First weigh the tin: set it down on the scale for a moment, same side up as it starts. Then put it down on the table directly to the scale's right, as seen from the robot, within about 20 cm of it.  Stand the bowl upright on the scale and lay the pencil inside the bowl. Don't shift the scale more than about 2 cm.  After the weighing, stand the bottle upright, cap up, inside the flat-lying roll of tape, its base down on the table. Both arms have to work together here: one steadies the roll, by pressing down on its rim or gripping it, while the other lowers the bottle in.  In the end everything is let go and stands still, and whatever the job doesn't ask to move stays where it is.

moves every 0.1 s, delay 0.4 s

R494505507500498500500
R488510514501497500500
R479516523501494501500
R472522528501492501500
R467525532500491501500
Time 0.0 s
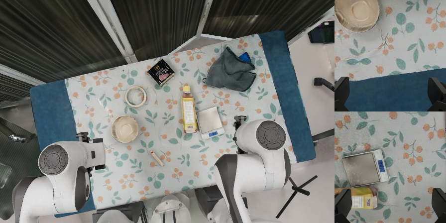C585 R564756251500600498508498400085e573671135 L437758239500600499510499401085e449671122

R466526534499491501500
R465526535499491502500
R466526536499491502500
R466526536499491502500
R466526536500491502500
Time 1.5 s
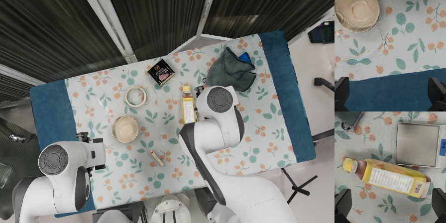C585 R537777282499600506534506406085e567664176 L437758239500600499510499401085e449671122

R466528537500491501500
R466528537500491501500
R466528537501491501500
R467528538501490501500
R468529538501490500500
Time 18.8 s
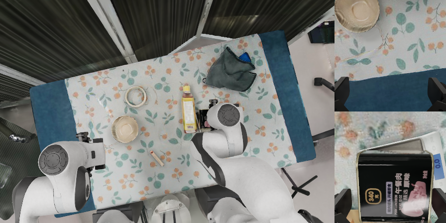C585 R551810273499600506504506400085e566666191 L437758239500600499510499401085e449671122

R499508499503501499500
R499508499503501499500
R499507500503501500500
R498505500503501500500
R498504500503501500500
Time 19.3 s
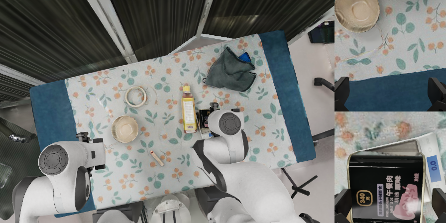C585 R552811271499600510504510401085e566666189 L437758239500600499510499401085e449671122

R498503500503501500500
R498502500503501500500
R498502500503501500500
R498502499
R499501499
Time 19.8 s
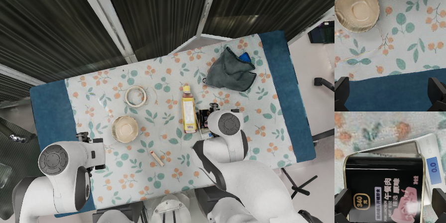C585 R552813270499600510504510401085e566666191 L437758239500600499510499401085e449671122

hold
hold
hold
hold
R500499502
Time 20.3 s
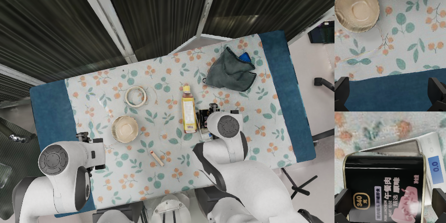C585 R551813270500599512503512401085e566666191 L437758239500600499510499401085e449671122

R499499503500499500500
R499498505
R498498506
R499498508
R499498509
R499498510
R499499510498499500500
R499501510496499500500
R499502510494499500500
R499503509493499500500
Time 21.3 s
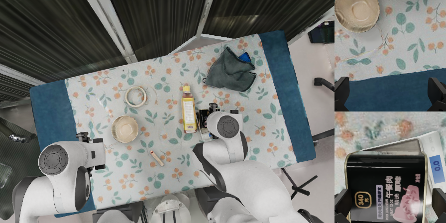C585 R551813271499599513503513401085e566666191 L437758239500600499510499401085e449671122

R499503509493499500500
R499503509492499500500
R499504509492499500500
R499504509493498500500
R499505509493498501500
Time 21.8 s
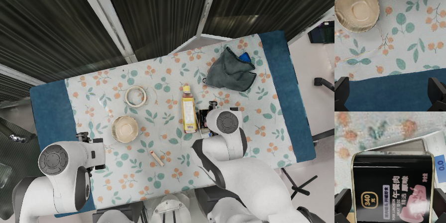C585 R551813273500599510503510401085e566667193 L437758239500600499510499401085e449671122

R498506508494499501500
R498506507495499501500
R498505506496499501500
R498503506497499501500
R498501505497499501500
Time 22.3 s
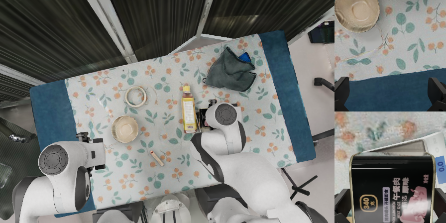C585 R551814274501600504503504400085e565667196 L437758239500600499510499401085e449671122

R498500505498499502500
R498500505498499502500
R498499505498499502500
R498500505
R498500504
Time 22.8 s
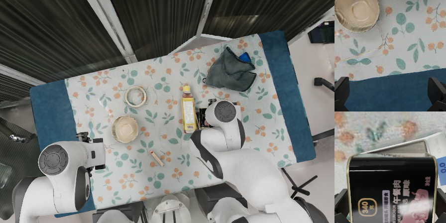C585 R551816274501600502503502400085e565668198 L437758239500600499510499401085e449671122

R499500502
hold
hold
hold
hold
